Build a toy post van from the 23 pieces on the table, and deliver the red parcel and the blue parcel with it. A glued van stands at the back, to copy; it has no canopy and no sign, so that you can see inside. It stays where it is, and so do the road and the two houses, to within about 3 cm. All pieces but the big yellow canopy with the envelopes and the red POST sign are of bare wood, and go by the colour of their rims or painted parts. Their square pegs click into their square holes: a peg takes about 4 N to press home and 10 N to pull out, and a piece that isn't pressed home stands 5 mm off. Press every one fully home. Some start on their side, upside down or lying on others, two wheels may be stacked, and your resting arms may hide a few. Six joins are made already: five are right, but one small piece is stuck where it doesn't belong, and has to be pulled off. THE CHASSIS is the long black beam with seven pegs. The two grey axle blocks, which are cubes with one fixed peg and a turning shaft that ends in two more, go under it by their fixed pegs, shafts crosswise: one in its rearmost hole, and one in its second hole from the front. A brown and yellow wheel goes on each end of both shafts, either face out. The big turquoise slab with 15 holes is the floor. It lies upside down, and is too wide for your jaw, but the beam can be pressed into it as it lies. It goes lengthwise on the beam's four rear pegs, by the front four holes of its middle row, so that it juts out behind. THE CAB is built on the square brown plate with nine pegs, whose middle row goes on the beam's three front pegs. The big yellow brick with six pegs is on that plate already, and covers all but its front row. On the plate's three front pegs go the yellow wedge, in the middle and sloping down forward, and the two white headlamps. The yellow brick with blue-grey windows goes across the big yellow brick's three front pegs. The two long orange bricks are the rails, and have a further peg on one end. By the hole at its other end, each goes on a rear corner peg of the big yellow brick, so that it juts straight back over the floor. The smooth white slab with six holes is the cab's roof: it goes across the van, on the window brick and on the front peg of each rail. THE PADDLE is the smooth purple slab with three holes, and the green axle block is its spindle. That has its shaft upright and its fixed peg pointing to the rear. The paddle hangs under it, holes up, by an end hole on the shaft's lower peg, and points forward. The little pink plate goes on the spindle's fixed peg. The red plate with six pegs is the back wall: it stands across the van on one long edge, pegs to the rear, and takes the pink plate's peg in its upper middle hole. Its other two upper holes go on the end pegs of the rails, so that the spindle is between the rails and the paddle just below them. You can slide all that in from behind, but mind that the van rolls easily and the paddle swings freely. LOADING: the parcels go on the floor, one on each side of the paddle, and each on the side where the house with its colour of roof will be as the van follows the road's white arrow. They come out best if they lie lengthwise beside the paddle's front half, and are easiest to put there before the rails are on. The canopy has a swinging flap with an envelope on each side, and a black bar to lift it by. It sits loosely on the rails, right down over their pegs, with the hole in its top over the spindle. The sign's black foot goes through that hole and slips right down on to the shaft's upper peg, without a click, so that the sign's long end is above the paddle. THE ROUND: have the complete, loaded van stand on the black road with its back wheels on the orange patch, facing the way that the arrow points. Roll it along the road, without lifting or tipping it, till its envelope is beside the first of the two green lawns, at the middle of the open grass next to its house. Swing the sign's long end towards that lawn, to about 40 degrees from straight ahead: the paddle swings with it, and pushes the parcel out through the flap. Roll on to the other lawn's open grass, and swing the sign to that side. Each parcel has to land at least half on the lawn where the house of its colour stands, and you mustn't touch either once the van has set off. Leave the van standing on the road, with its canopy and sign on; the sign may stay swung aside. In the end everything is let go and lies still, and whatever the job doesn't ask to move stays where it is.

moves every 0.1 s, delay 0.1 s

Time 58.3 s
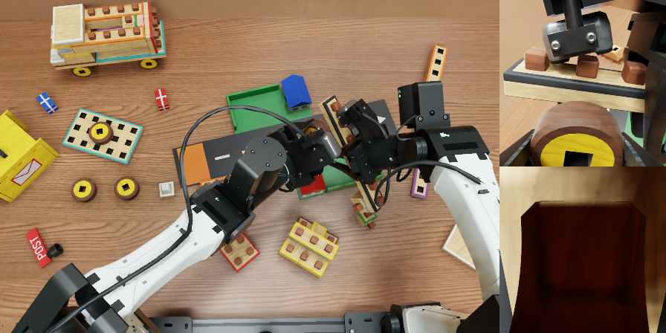C570 R541681320439576522567533566027 L535667326569530566554539425051

R492494495501495504490
R492493495501496505490
R492494495501496504490
R492494495501496504490
R492494495501496504490
R493494496501496504490
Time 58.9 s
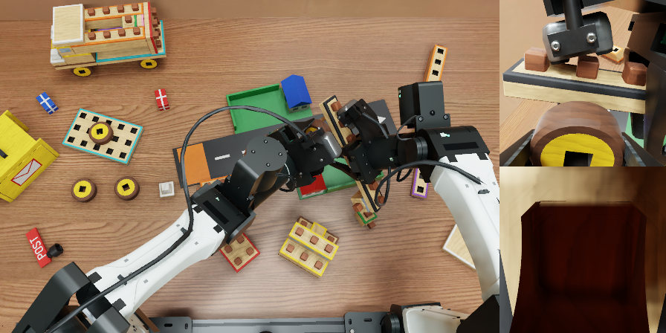C570 R541681320439576522567534566027 L535667326569530566554539425051

R493494496501496504490
R493495496502496504490
R494495496501496503490 L500503500
R495496497501497502490 L499503500
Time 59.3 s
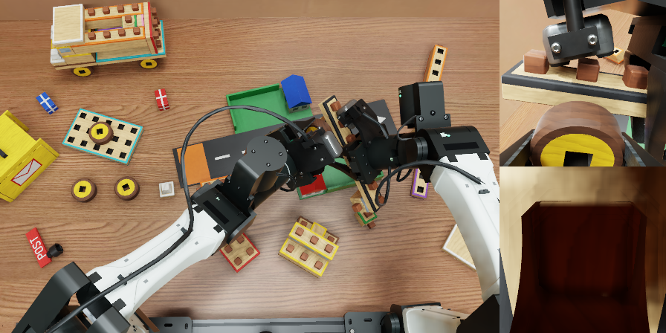C570 R541680319438575522565535567027 L535666326569530566554539426051

R495496497501497502490 L499503500
R495496497501497502490 L499503500
R495496497501497502490 L499503500
R495496497501497502490 L499503500
R495496497501497502490 L499503500
R495496497501497502490 L499503500
R495496497501497502490 L499503500
R495496497501497502490 L499503500
R495496497501497502490 L499503500
R498498499501499501490 L499502501
R501499501500500500490 L500500500500500500490
L500500500500500500523
L500500500500500500523
L500500500500500500519
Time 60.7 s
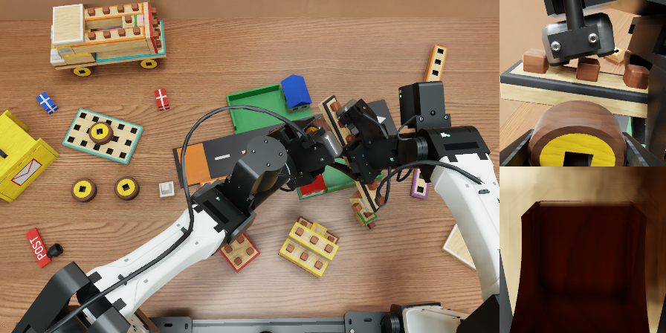C570 R539679318434572520561537570027 L534668327567531568556540427072

R509504506500505496490 L502494496
R510505506499506495490 L504493494501504498500
R510505506499506495490 L504492494501504498500
R510505506499506495490 L499491489500504498500
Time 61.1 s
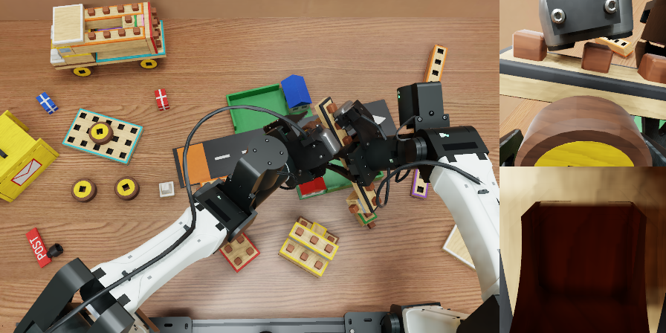C570 R538679318433571519560537571027 L534669328566531569556540428072

R509505506500505495490 L494489484500504498500
R507504505500504496490 L488486480501503498500
R505503503500503497490 L483486478501502498500
R504502502 L478492483500500501500
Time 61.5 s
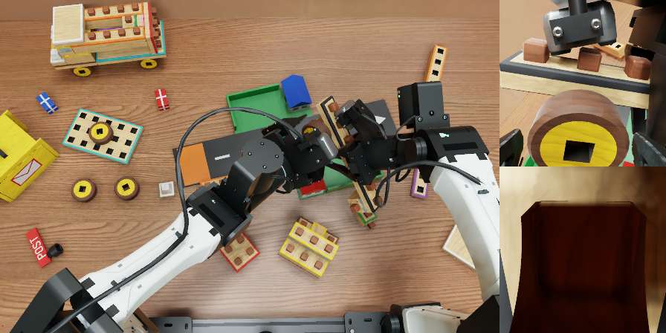C570 R540680319436574521564536568027 L532666324568531567555539426072

R503501501 L474498488498498503500
L457508499494492509500
L439515509491487513500
L427517517490483516500
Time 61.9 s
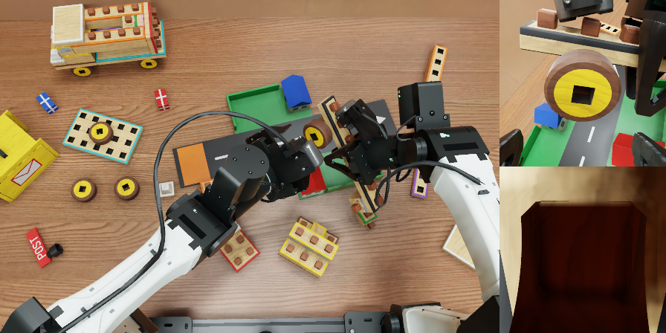C570 R540680319437575522565535568027 L520670322560545566555537425072

L425514520490483516500
L425509523490483516500
L427502526491484515500
L428504527489485514500
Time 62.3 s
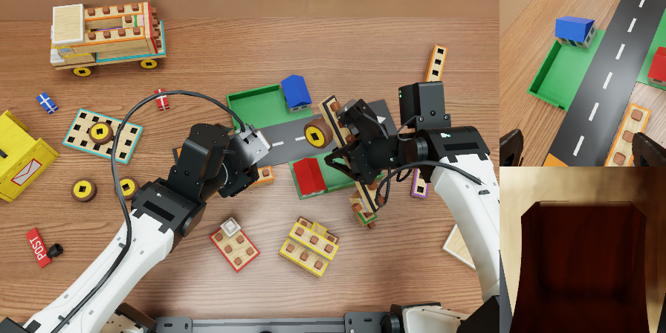C570 R540680319437575522565535568027 L494680327536568564563533430072

L427511526486486514500
L426515525484487513500
L427514525484488512500
L427514525483488510500
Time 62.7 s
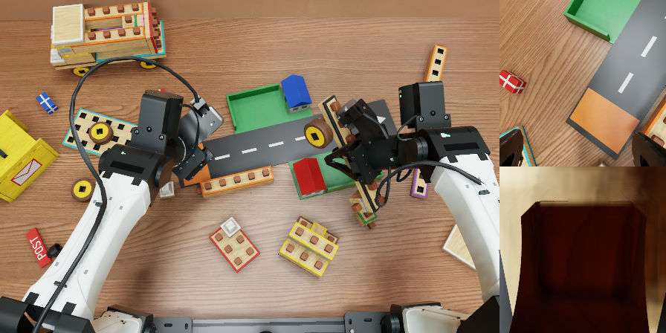C570 R540680319437575522565535568027 L469687334513586550571527435072

L427515525482489508500
L426516525481489506500
L425517524480490505500
L426517523481490503500
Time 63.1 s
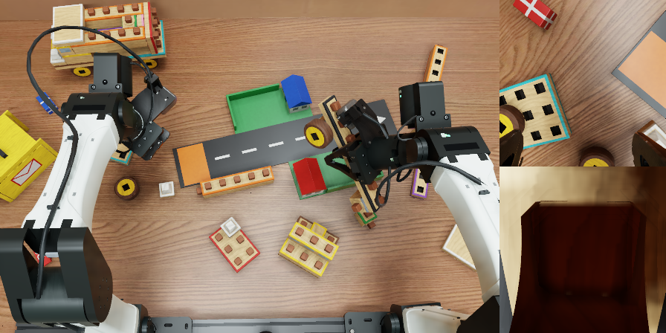C570 R540680319437575522565535568027 L445695340503597524580513442072

L427517523481490502500
L437518520485492501500
L446519518488494501500
L466517511493498501500
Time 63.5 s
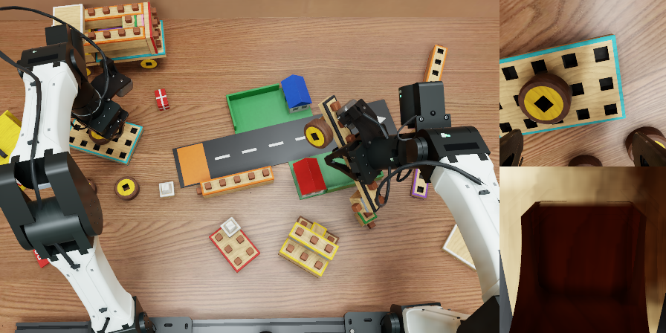C570 R540680319437575522565535568027 L424703347502600502587499451072

L480515507
L490507502
L493501501
L493501501
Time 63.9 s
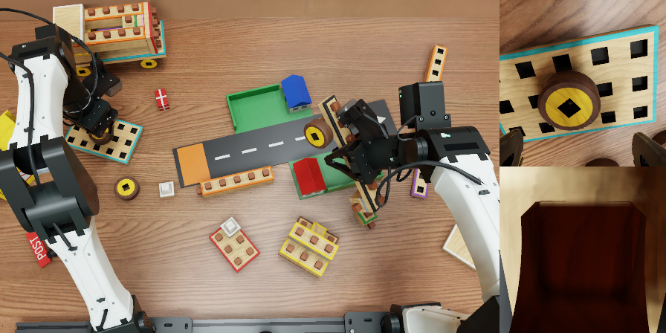C570 R540680319437574522565535568027 L421707348502600499587498451072

L493501501
L493501501
L493501501
L494501501
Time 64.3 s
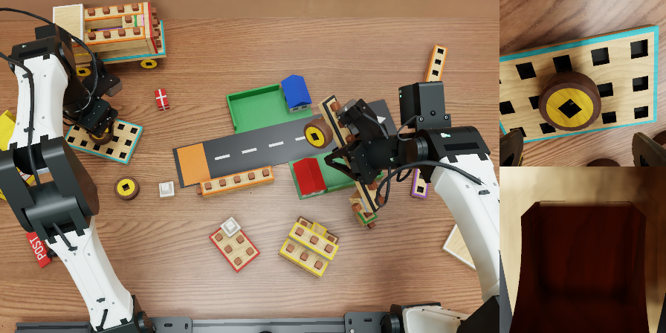C570 R540680319437574522565535568027 L421707348502600500587498450072

L495501500
L497500500
hold
hold
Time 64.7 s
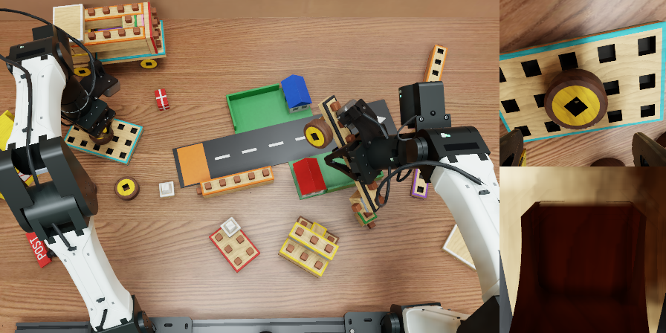C570 R540680319437574522565535568027 L420707348501600500587499450072

hold
L500507503
L500515504501499500500
L501515502
L504517496
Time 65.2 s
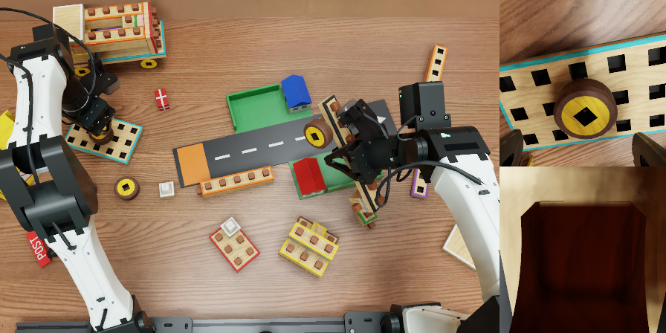C570 R540680319437574522565535568027 L419709351500600504587502450072

L506519494497499499500
L506520494
L507519493497500499500
L507517494497500499500
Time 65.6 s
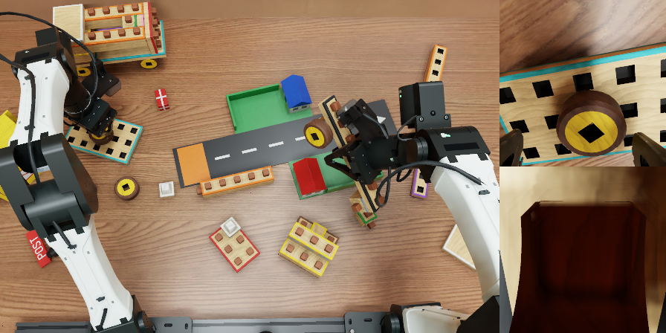C570 R540680319437574522565535568027 L419712352500600505587502450072

L507516493497499499500
L506516493497499499500
L506517491496499498500
L506514491496499498500
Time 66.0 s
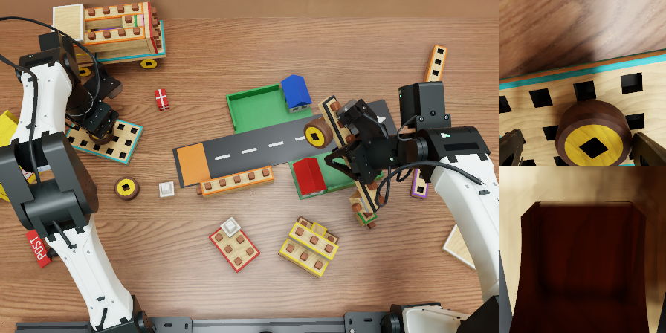C570 R540680319437574522565535568027 L419715352500600505587503450072

L506511492496499498500
L506509493497499499500
L506508493497500499500
L506508493497500499500
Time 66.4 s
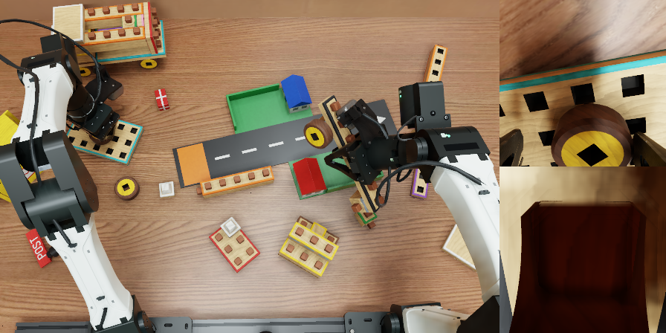C570 R540680319437574522565535568027 L419716352500600505587503450072

L506507492497499499500
L505505494
L504503497
L503500500
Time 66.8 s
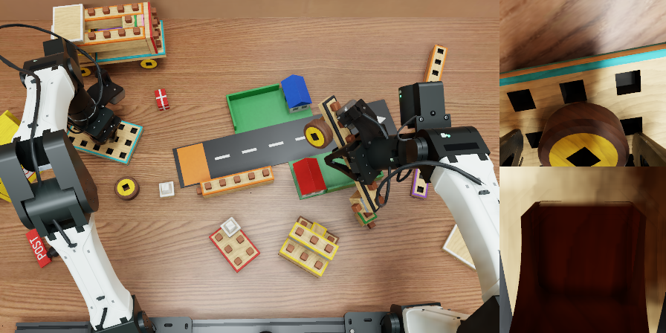C570 R540680319437574522565535568027 L419718350501600502587500451072

L503499500
L502499501
L501499501
L500498501
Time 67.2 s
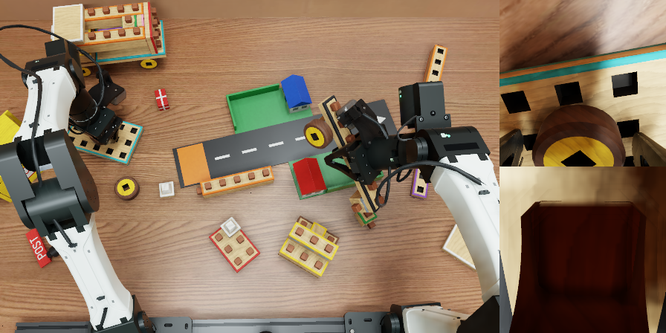C570 R540680319437574522565535568027 L420718350501600501587500451072

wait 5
L498497499
L496496497500500500500
L495495495
L495495496
L496495496
L497494497500501500460
L497494497500501500460
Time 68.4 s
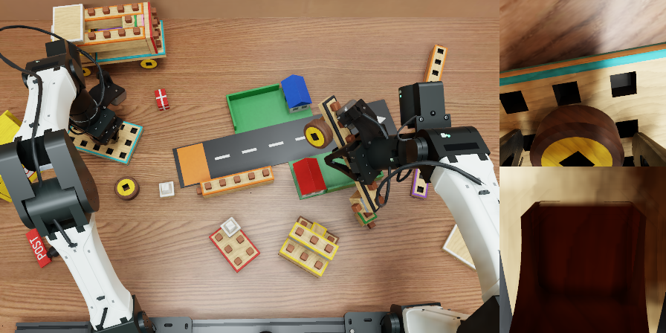C570 R540680319437574522565535568027 L420719349501600501587500451052

L497494497500501500460
L497494498500501500460
L497494499500500500460
L497494499500500500460
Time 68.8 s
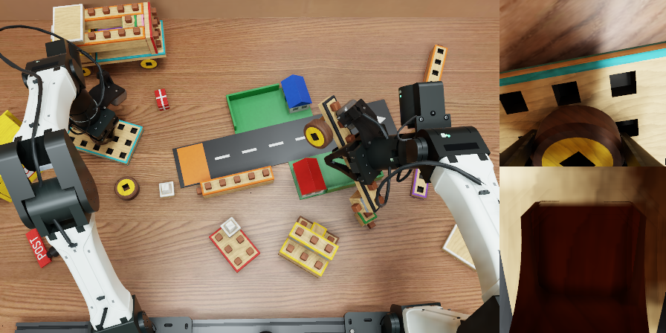C570 R540680319437574522565535568027 L420719349501600500587499450051

L496494501
L497494502
L498494503
L499494503
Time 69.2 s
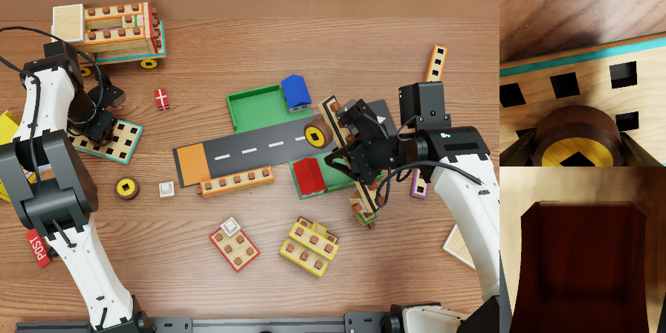C570 R540680319437574522565535568027 L419719348501600500587499451051

L499494504
L499495504
L500497503
hold
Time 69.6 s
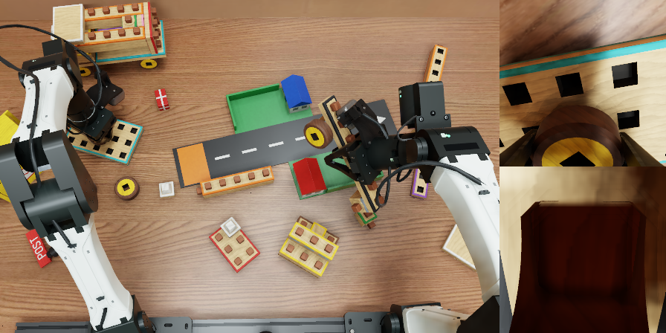C570 R540680319437574522565535568027 L419717349501600501587500451051

hold
hold
R484503503499499500490 L500494500
R469505506 L500487500
R446509509497498499490 L506480497504503501490
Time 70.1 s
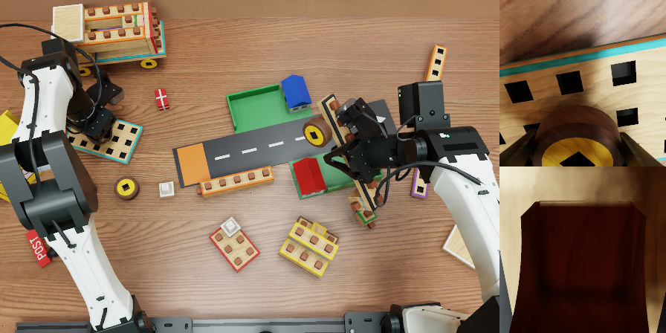C570 R536679321436573523563533571027 L419716348501600500587499451051

R434516511493499498490 L512475494507506502490
R428519514491501498490 L526479482510513503490
R428513520493504499490 L538489474512519504490
R438507521495505500490 L553497464513526504490
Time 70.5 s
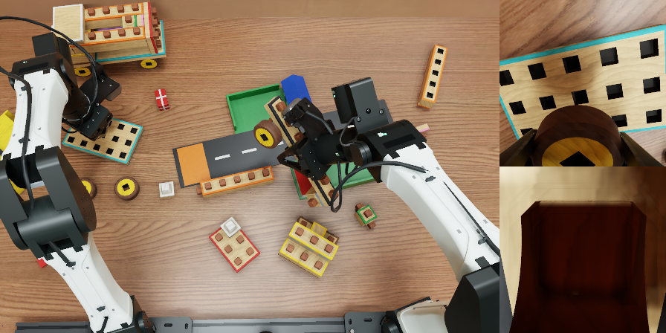C570 R513684323434574515557536574027 L423705346497599516582512445051

R447506519495506500490 L559499459515530504490
R469504515497506499490 L564498454517533504490
R484501512498505499490 L567497453519535503490
R493499510500504499490 L570498451520536502490
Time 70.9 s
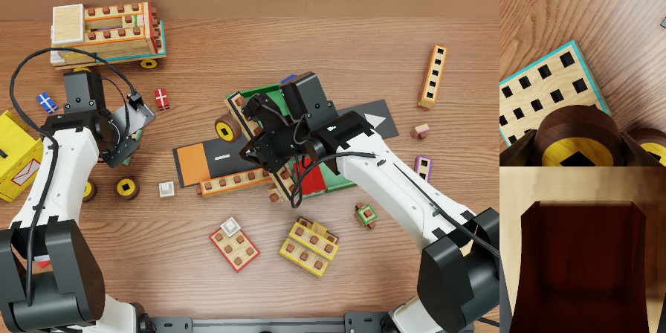C570 R500687325434574513558540571027 L442699334498591542560535428051

R494498510501503499490 L571499451520537502490
R495499509501503499490 L571500451520536501490
R495499510 L571501451520536500490
R497500508 L569502451520534498490
